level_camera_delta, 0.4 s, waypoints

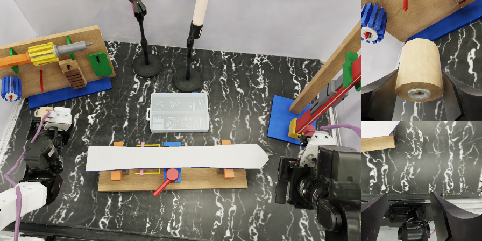R 269 647 121, 4 87 49, 100 0 -8, 60. L -400 781 345, -29 22 93, 83 54 13, 55. Camera 893, 1 91 41, 100 -1 0

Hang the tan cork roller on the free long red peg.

R500500500500500500501 L500465528515499498459
